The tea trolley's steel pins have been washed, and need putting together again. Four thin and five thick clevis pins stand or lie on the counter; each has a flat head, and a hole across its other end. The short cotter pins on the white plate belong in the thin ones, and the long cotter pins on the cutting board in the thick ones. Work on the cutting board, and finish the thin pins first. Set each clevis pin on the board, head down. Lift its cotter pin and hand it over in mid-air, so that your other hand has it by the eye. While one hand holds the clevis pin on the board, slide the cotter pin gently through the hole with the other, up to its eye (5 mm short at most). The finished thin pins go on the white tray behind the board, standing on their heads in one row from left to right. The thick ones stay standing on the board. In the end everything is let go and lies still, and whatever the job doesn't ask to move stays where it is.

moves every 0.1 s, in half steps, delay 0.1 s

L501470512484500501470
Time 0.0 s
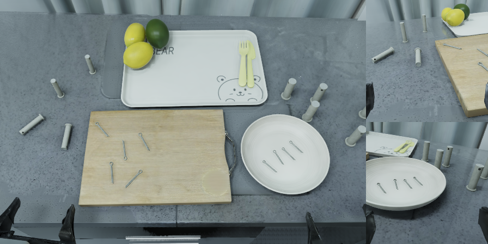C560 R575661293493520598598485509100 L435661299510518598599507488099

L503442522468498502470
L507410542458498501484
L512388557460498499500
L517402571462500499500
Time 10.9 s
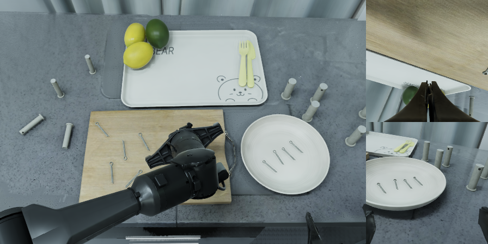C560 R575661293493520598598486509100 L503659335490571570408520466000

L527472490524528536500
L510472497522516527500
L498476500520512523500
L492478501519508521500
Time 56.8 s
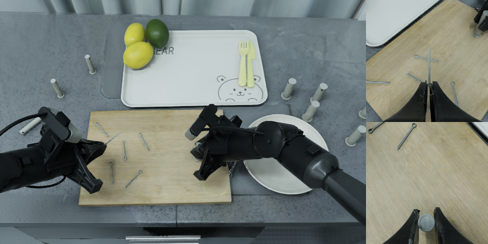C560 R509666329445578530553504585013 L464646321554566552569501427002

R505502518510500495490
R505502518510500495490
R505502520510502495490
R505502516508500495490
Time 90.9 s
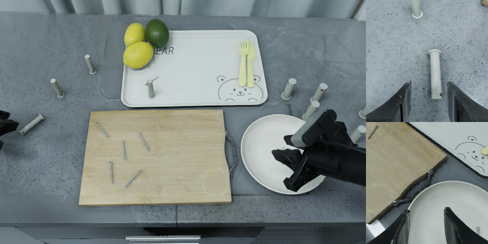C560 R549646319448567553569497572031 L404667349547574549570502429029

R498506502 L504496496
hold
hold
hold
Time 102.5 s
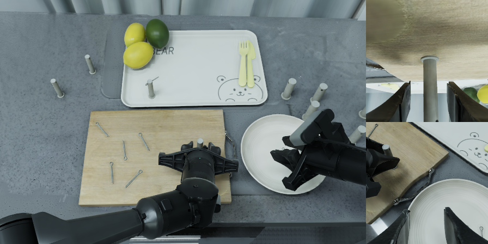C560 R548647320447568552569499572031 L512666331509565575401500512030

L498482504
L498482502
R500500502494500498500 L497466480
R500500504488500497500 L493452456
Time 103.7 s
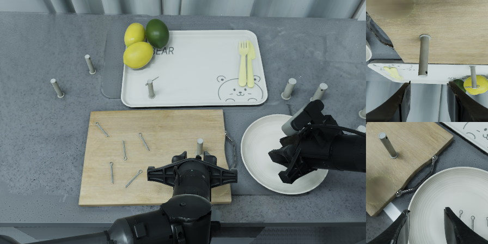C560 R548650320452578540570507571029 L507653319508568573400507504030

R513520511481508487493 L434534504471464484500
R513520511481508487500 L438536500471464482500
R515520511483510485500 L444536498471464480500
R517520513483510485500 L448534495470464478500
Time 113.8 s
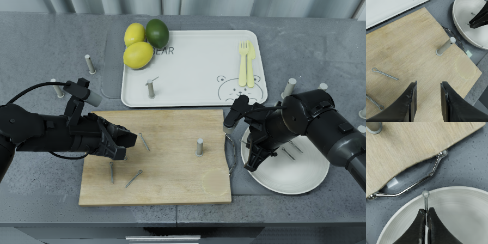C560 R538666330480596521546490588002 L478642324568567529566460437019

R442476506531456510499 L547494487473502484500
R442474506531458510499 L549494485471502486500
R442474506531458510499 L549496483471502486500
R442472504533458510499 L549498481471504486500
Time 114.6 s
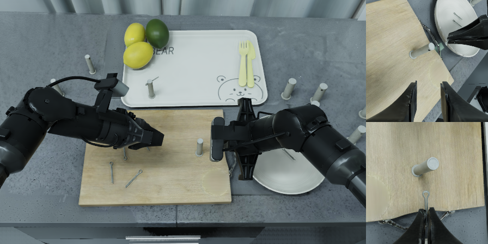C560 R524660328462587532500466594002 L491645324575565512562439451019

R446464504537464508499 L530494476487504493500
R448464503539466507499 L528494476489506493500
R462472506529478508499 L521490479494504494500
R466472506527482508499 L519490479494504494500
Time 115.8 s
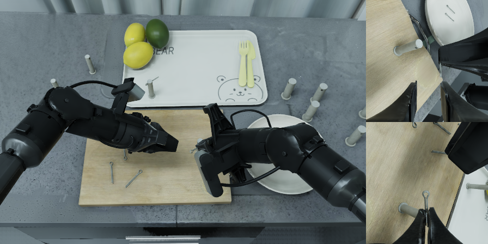C560 R511652324446575539462437567002 L497648322577564504559433456019

R481478511517496509499 L511492481496504496500
R485482513513500509499 L509492481
R489484517509504509499 L507490484
R491486517507506512499 L507488486
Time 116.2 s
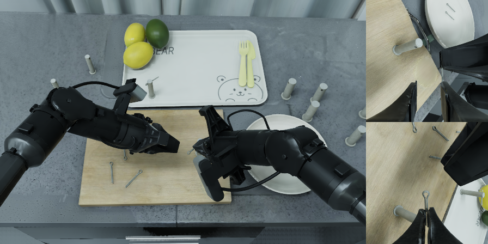C560 R510651324445573540458434562002 L498648322576564503559432456019

R491486517505508512499 L507486486
R491484517505508510499 L507486486
R495486514505506508499 L505488486
R497492510502504506499 L503488488
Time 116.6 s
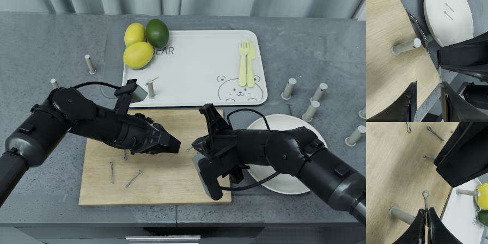C560 R509650325443571542460432561002 L498648321577564503558432456019

R496494506 L501492490
R498498504 L499496492
L500500494
L500502496
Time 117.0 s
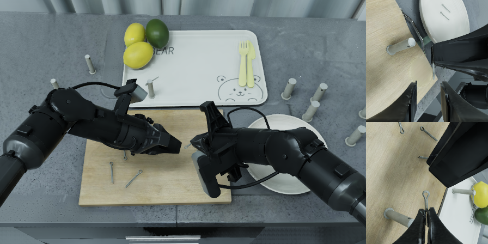C560 R508649325442569544463430562002 L499647320578563503558431456019

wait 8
L506500500
L512500497502500498500
L514500499
L512504503
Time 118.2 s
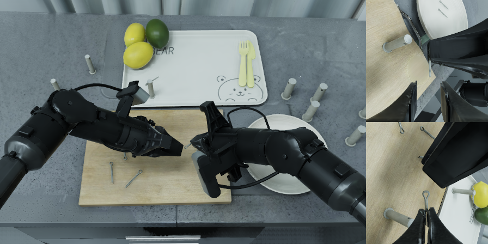C560 R508649325442569544463430561002 L500647319578563501557430456019

L513506507
L511510509
L511512509
L507510510
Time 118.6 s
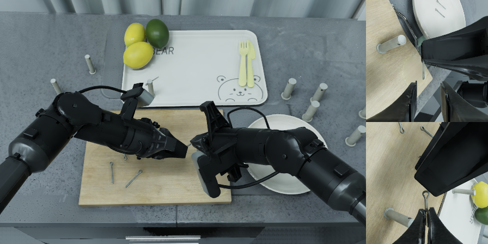C560 R508650325442569544463430562002 L502647318578562502556430455019

L503510510
L501508512
L501508512
L501508512
L501508512
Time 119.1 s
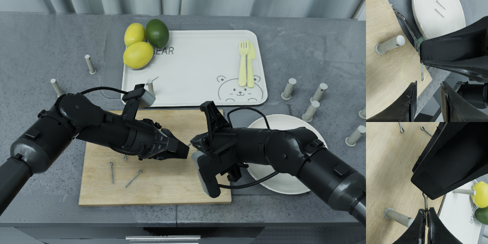C560 R508650325442569544463430562002 L502648318579562502556430456019

L501506510
L500502506
hold
hold
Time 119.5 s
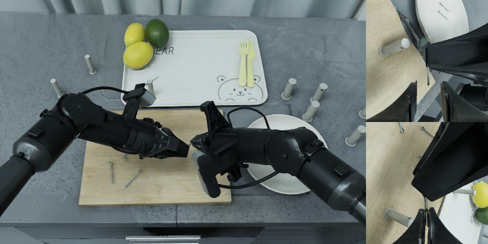C560 R508650325442569544463430562002 L502649320578562503557431456019

hold
hold
L500500504
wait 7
L500500500500500500481
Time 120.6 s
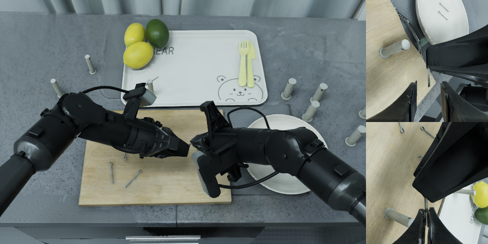C560 R508650325442569544463430562002 L503649320578562503557431455019

L500500500500500500481
L500500500500500500494
hold
hold
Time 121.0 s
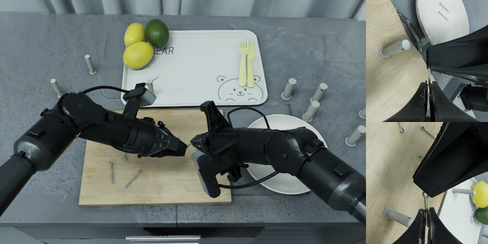C560 R508650325442569544463430562002 L503649320578562503557431455001

hold
hold
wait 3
L500500498498502500519
L500500498498502500519
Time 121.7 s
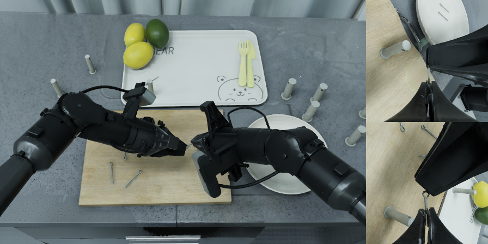C560 R509650326443569544462430561002 L503649320578562503557431455003

L500500498500502500513
hold
hold
hold
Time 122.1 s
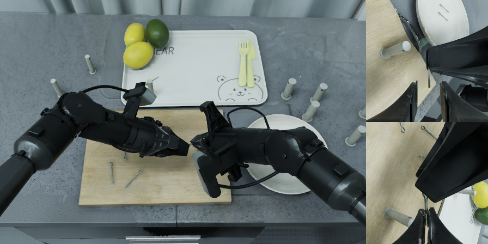C560 R508650326443569544462430561002 L503649320578562503557431455018

hold
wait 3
L502504498
L506510496
L506510496
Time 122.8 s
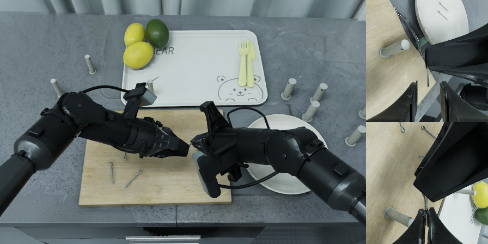C560 R508650326443569543462430561002 L503649320578562502556431455018

L504508498
L502506502
L502506502
L502506502
L502506502
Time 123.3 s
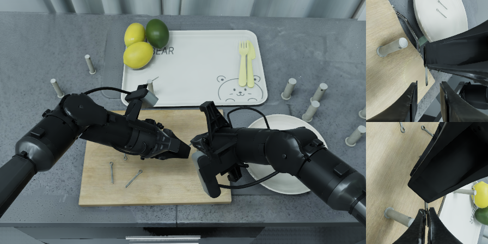C560 R508650326443569543463430561002 L503649319578562502556431454018

L500504502
hold
hold
hold
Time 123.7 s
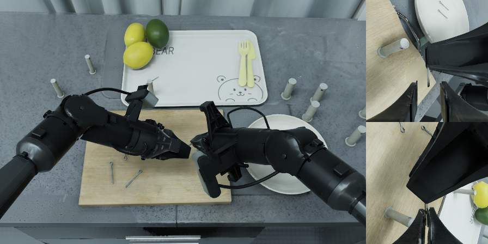C560 R508650326443569543463430561002 L503650319578562502556431455018

L500500500500500500481
L500500500500500500482
L500500500500500500494
hold
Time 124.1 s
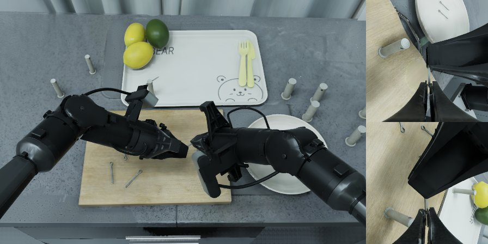C560 R508650326443569544463430561002 L503650319578562502556431455002

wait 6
R500500500500500500514
R500500500500500500513
R500500500500500500509
hold
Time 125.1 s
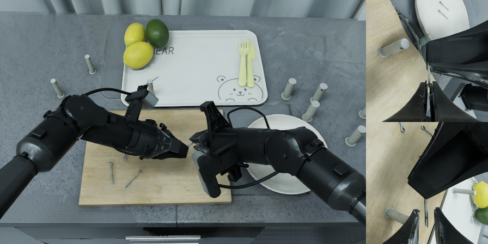C560 R508650326443569544463430561013 L503650319578562502556431455002

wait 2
R515484489496502502500
R531470480494504502500
R533482480481512509500
R529504484469518514500
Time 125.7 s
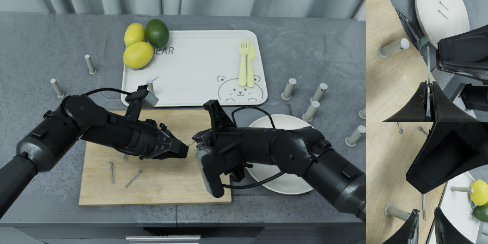C560 R510647324442569544465430563013 L503650319578562502556431455002

R521526491461522519512 L492508501512502505499
R517536491459522521512 L484514501527504510499
R513544491457522523507 L478520501537506516499
R513550491455522523500 L478520503543508517499
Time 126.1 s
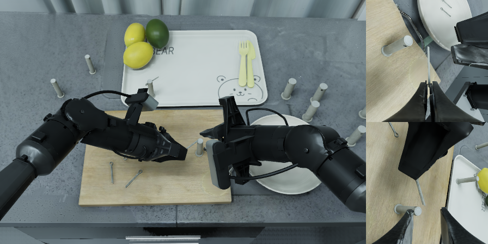C560 R514647324440568541481438576025 L502652319577564505557435450002

R511552491453524523500 L478522505545510519499
R509552491451524523500 L480522507545510519499
R507552491451524523500 L481522509545510519499
R507550489454522525500 L481520511545510519499
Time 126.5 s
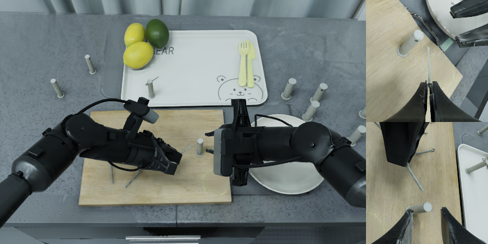C560 R515651325436567538502452588025 L500656319572568515559453434002

R505548490454522527500 L481518513547512521499
R505546492454522527500 L481516515547512521499
R503546492454522527500 L483514517545510521499
R503542492458520527500 L485512519541510519499
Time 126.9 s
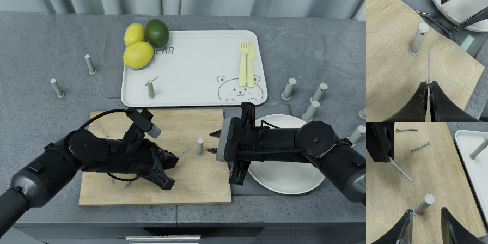C560 R517656327433565536522471593025 L498659319567570525557474422002

R499536486467514520500 L487508517533506516499
R499530486473510518500 L489504519527504512499
R497530486475508516500 L493502518525504512499
R497530488475506516500 L493502520525504510499
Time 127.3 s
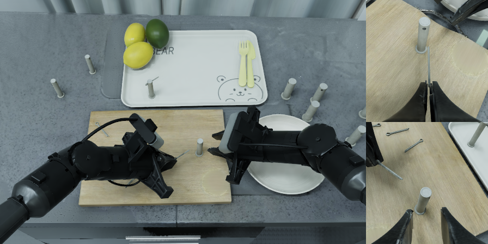C560 R518659328431563536535485593025 L497662320564570532554488417002

R495530488477504514500 L497504520521502511499
R493530484479502511500 L499504522519502509499
R491526481483498509500 L501502520514500507499
R493520478486496507500 L497502518510500505499
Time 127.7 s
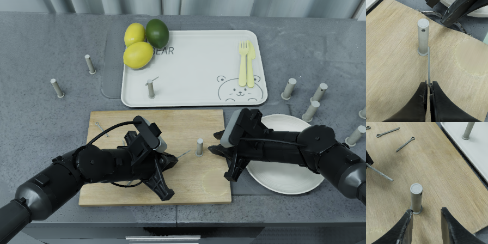C560 R519662330431562537541492591025 L497662320562570535552496415002

R492516476488494507500 L495500516508498505499
R492514476488492505500 L495500516508498505499
R490514475488492505500 L495500516508498503499
R490514475488492505500 L493500516508498503499
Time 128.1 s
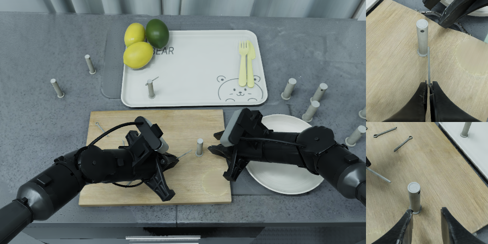C560 R519663330431562537543494590025 L498662321562570535551498414002

R492512476490492505500 L495500514506498504499
R493506480492492505500 L495500510
R495502488496494502500 L496498506
R496500494 L498498504
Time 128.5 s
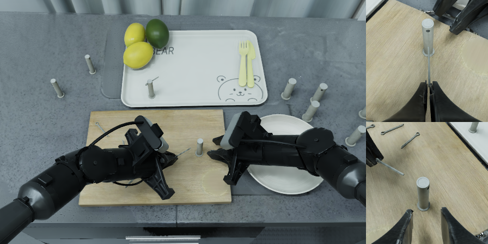C560 R518664328429562533541498591025 L497663322561570537551501414002

L500496504
L500496504
L500496502
hold
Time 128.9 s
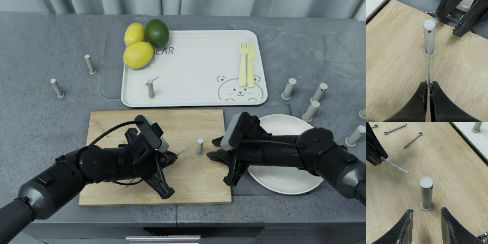C560 R518664328429562532540499592025 L497663322561570538552501414002

hold
hold
R488506505 L504498502
R479514509 L508498503500498500499
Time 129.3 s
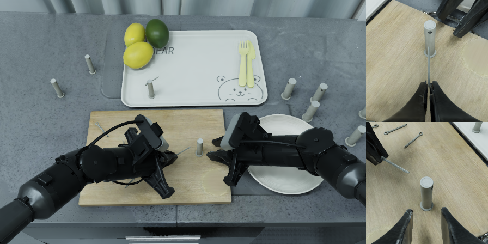C560 R518664327429562532540499592025 L497662323561570538552501415002

R481512511 L506500504
R481508517 L508500501
R483504519 L508500499500498500499
R485504517 L508498499
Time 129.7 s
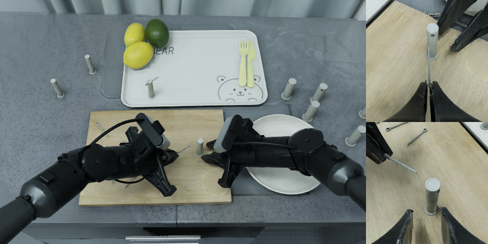C560 R515668328428563530538500592025 L498662323560570538553501415002

R487502515 L508498501
R487502515 L508498501
R489500513 L508498501500498502499
R491500513 L508498501
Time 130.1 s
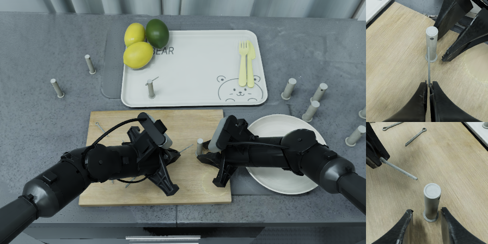C560 R512670329428563530539500592025 L499662323560570539554500416002

R491500513 L508498501
R493496511 L506498502
R495494508 L506498502
R497490508 L504498502
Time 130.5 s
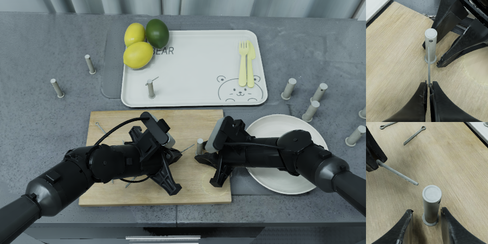C560 R511671329429563530539500592025 L499662324559571539555500416002

R497490508 L504498502
R499490508
R498490506
R498492506
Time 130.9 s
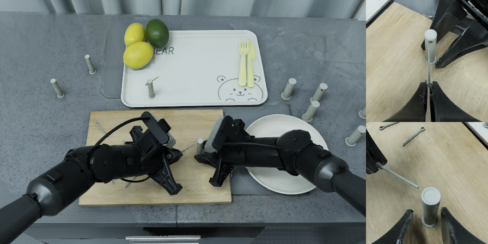C560 R511671330429563531539500592025 L500662324559571539555500416002

R498492504
R500494502
hold
hold
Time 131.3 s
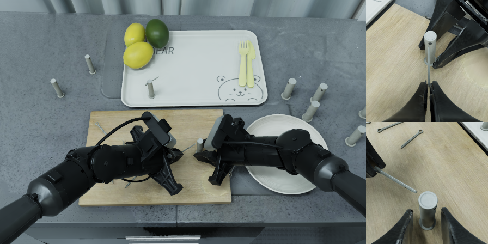C560 R511671330429563531539499592025 L500662324559571539555501416002

hold
R500498500500500502474
R500498500500500502474
R500498498500500500487
R502500498500500500488
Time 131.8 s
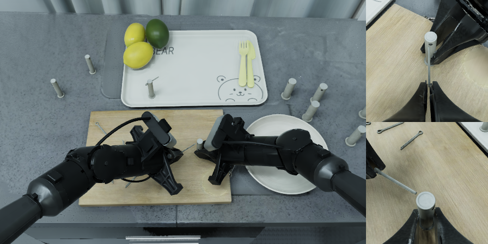C560 R511670330429562532540499592013 L500662324559571539555501416002

R502500498500500500488
hold
R500502498
R500504498
R502506498
R502504498
hold
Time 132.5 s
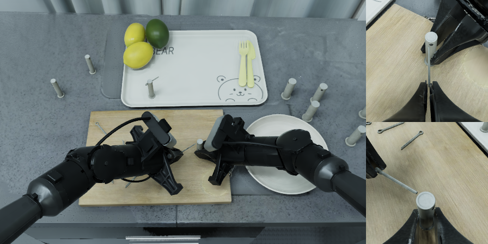C560 R511671330428562532539498592013 L500662324559571539555501416002

hold
hold
L502500498
L504498498
L504498498
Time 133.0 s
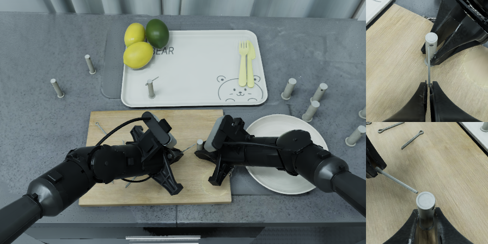C560 R511671330428562532539498592013 L500662324559571539555501416002

hold
hold
hold
L502500502
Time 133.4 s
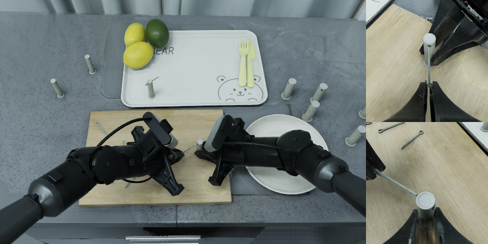C560 R511671330428562532539498592013 L501662323559571539555501416002

L504500502
L504500504
L504500504
L504500504
L502500502
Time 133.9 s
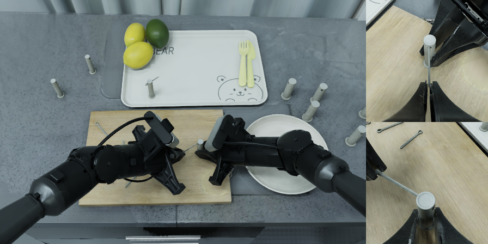C560 R511671330429562532540498592013 L501662324559571539555501416002

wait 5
L502500500
L502500498
hold
hold
hold
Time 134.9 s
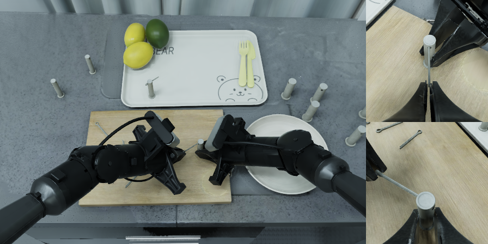C560 R511671331429562532540498592013 L501662324559571539555501416002

hold
L500500502
L502500502
hold
hold
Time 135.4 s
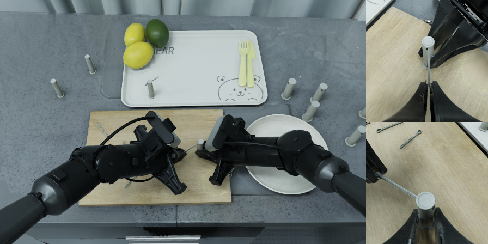C560 R511671330429562532540498592013 L502662324559571539555501416002

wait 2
L504500504
L511500507
L511500507
L511500509
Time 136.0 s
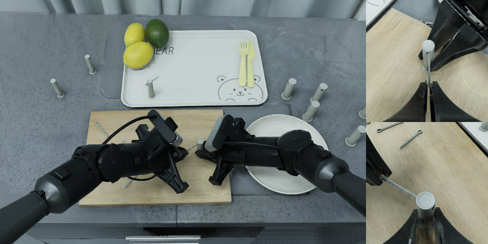C560 R511671330429562532540498592013 L503662325559571539555501416002

L513500509
L511500507
L511500507
L511500509
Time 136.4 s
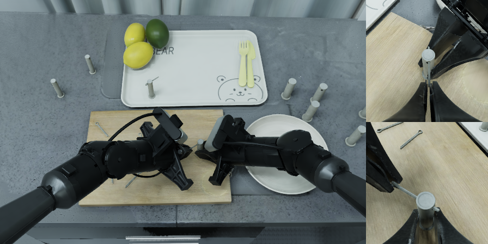C560 R511671330429562532540498592013 L505662326559571539555501416002

L509500507
L509500507
L511500507
L508500505
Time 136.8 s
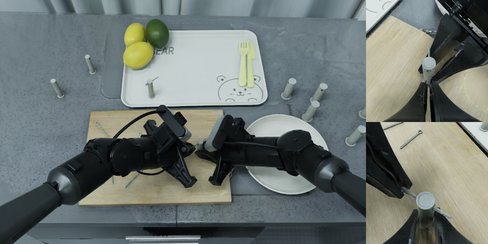C560 R511671330429562532540498592013 L507662327559571539555501416002

L506500506
L506500506
L506500506
L506500506
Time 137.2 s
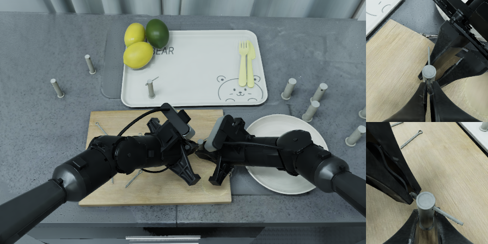C560 R511671330429562532540498592013 L508662328559571539555501416002

L504500504
L504500502
hold
hold
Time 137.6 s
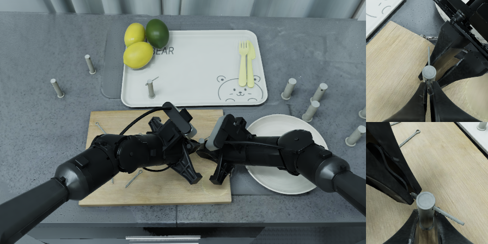C560 R512671331429562533541498591013 L509662329559571539555501416002

L500500502500500500514
L500500502500500500511
L500500500500500500507
hold
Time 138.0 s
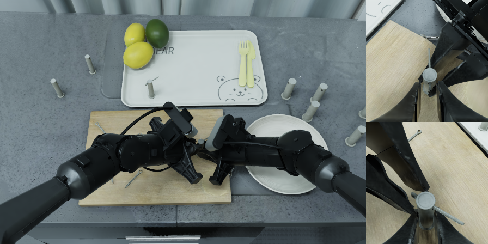C560 R511671330429562532540498592013 L509663329558571539555501416012

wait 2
L481490489
L464486478
R493478520 L448480475
R489456541 L441480480498498500500
